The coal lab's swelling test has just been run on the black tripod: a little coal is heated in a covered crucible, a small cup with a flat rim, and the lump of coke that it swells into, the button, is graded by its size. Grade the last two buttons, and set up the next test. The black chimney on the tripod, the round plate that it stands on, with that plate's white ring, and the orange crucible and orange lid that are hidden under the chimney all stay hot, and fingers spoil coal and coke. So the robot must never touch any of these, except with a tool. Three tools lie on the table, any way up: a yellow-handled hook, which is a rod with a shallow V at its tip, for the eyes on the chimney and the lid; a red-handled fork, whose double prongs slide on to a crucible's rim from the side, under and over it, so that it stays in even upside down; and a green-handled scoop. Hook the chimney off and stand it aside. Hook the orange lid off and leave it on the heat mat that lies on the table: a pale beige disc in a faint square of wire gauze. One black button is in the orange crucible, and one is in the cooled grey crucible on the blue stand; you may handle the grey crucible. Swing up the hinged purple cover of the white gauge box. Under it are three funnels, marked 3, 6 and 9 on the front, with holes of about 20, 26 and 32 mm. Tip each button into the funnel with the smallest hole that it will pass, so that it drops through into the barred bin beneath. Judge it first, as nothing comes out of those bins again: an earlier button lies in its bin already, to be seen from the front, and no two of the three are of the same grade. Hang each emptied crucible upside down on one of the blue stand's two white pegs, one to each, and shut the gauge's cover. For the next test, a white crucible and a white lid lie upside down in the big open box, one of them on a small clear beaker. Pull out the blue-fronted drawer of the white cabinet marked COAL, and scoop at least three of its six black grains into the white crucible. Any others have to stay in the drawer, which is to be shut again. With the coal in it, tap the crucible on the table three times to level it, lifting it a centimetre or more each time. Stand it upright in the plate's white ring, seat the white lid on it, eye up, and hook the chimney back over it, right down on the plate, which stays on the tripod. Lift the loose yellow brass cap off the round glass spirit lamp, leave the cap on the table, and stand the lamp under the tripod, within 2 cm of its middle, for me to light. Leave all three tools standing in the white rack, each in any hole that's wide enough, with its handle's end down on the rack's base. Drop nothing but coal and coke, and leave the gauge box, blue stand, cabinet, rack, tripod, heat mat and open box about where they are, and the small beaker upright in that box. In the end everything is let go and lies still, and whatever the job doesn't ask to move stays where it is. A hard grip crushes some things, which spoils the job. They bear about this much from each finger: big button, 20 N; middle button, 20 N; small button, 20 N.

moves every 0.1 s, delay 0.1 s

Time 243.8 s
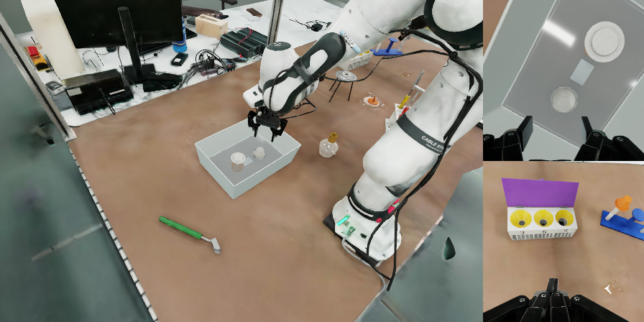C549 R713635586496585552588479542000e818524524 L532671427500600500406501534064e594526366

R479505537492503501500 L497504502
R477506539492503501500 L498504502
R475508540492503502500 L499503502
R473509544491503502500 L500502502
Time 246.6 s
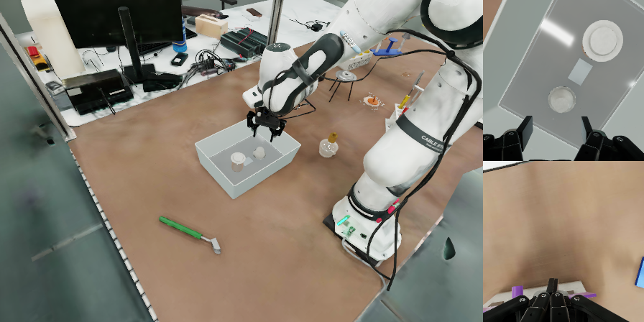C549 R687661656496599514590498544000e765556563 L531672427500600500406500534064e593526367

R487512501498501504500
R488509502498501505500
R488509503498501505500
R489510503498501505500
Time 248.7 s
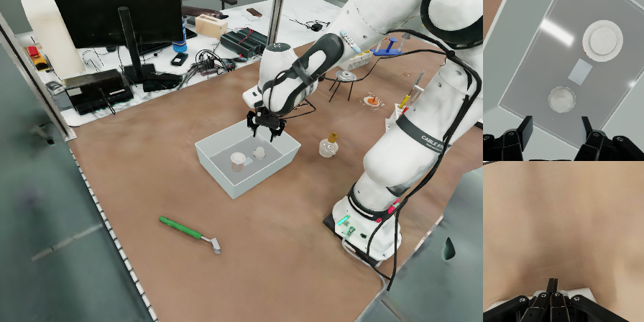C549 R685668656494599512591501543000e763561565 L531672427500600500406500534064e593526367

R498501501
R498500500
hold
hold
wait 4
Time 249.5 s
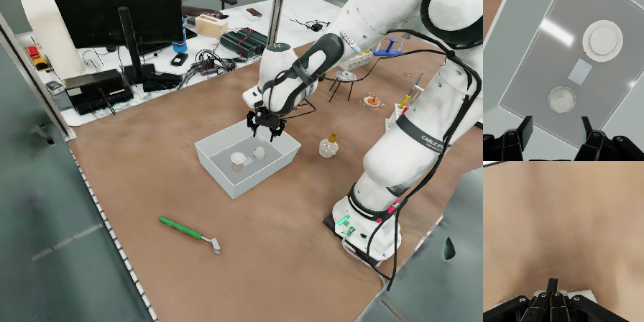C549 R684668656493599512590502543000e763561566 L531672427500600500406500534064e593526367

hold
hold
L499511500
L498522500
L498532500
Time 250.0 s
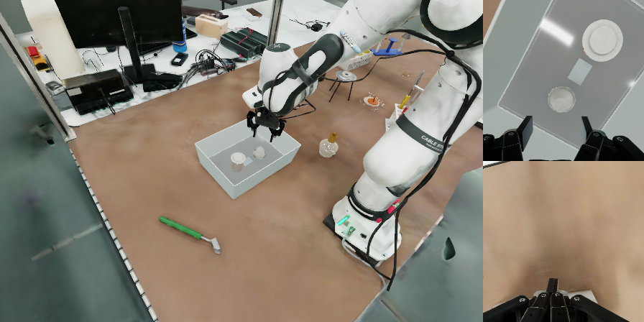C549 R684668657492599512590502543000e763561566 L531674428500600501406499534064e592527369

L499536500
L500529500
L500523500
L499517501
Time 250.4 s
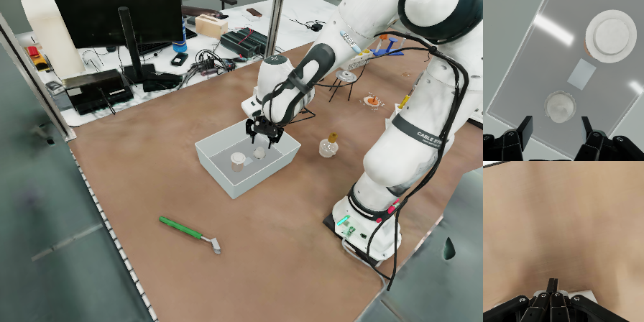C549 R684668657492599512590502543000e763561566 L531682427500600500406500534064e588529375

L499510502
L499509501
L499509501
L499509501
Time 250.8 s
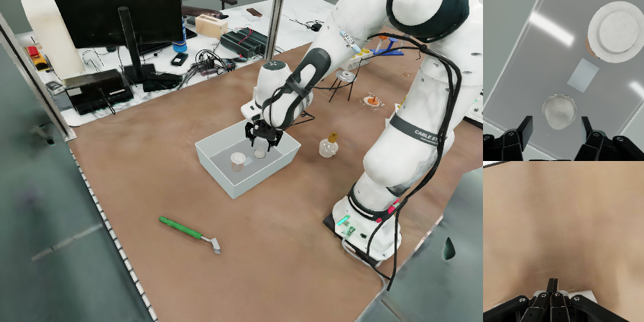C549 R684668657492599512590502543000e763561566 L531686428500600500406500534064e586530379

L499510500
L499510500
L499511500
L499508500
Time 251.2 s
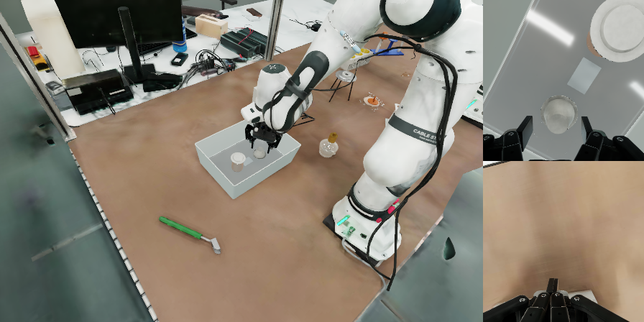C549 R684669657492599512590502543000e763561566 L531689428500600500406500534064e585532381

L499505500
L499502500
hold
hold
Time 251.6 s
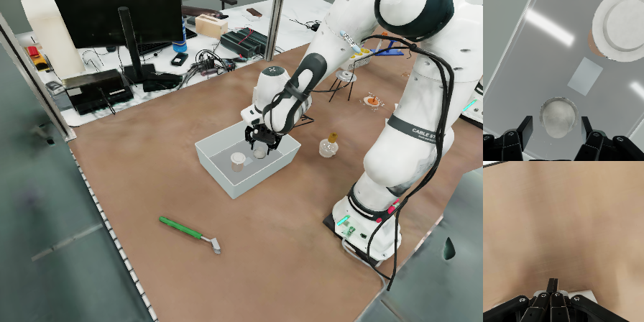C549 R684669656492599512590502543000e763561566 L531691428500600500406500534064e584533383

hold
hold
hold
hold
L500499500500500500460
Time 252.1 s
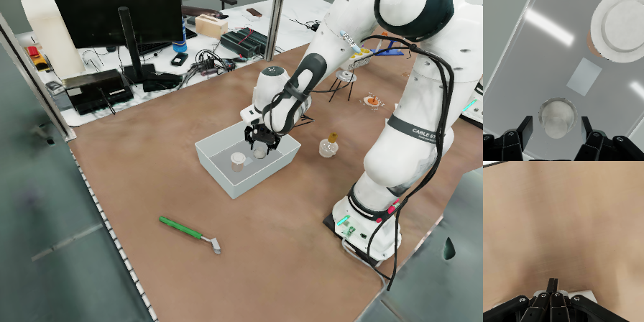C549 R684669657492599512590502543000e763561566 L531691428500600500406500534064e584533383

L500499500500500500460
L500499500500500500460
L500499500500500500460
L500499500500500500464
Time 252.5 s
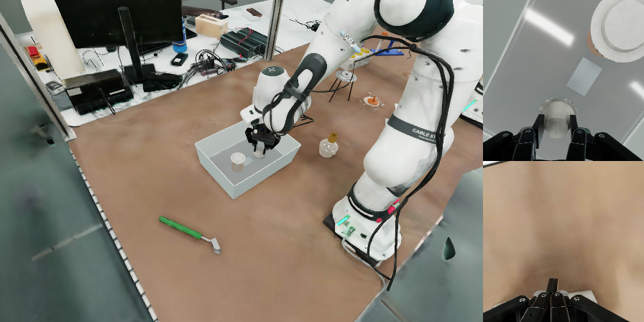C549 R684669657492599512590502543000e763561566 L531691428500600500406500534036e584533383

L500499500500500500464
L500499500500500499464
hold
hold
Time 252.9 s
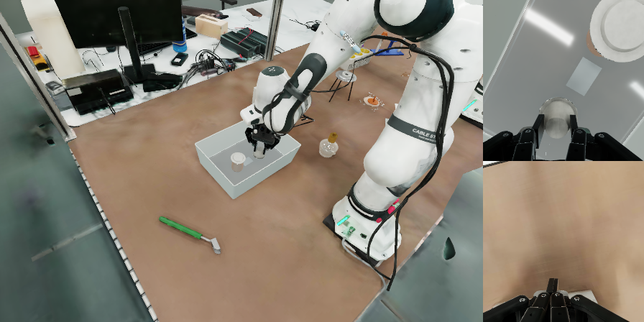C549 R684669657492599512590502543000e763561566 L530691428500600500406500534036e584533383

hold
hold
L502500499
hold
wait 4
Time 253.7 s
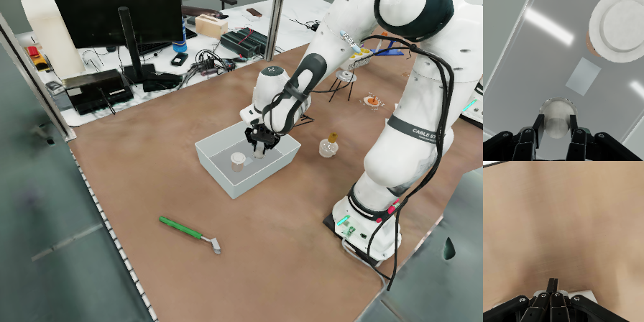C549 R684669657492599512590502543000e763561566 L530691428500600500406500534036e584533383

hold
hold
R504496494
R508493488
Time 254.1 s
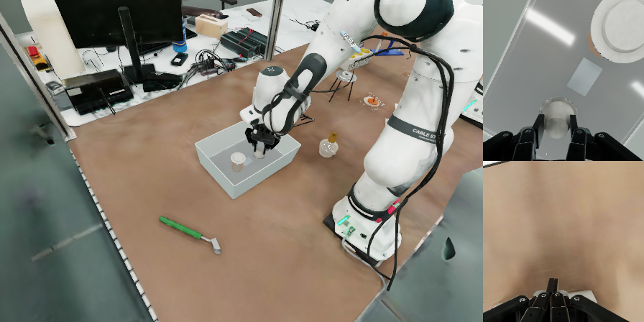C549 R684668656492599512590502543000e763561565 L531691428501600500406501534036e583533383

R512489482
R514487478
R516487475
R517488474
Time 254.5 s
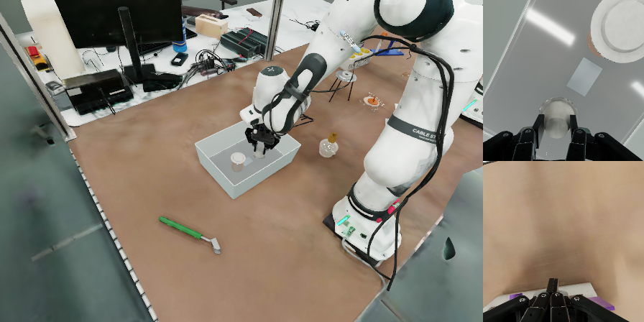C549 R686666653491599512590503543000e765556563 L531691428501600500406501534036e583533383

R519491474
R520494474
R520498475
R521501476
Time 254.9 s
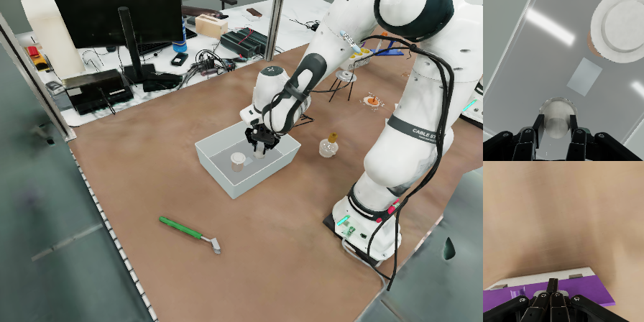C549 R690664645490599511590504543000e769550559 L531691428501600500406501534036e583533383

R520505477
R520508478
R519512480502501497500
R518514482502501497500
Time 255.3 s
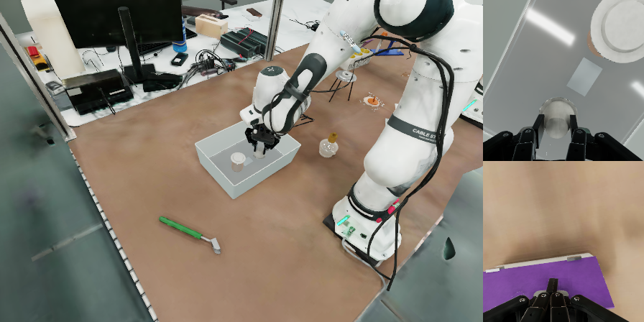C549 R694666638490599510590504543000e772545555 L531691428501600500406501534036e583533383

R515516486502501498500
R513516490502501498500
R509512494502501498500
R506510497502501498500
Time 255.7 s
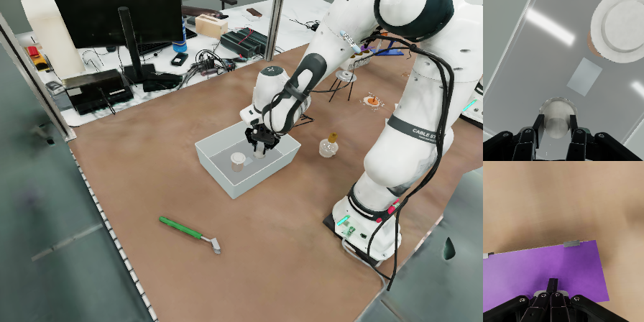C549 R698671633491599510590504544000e773544554 L531691428501600500406501534036e583533383

R503508499
R502506500
R501507501
R500508502
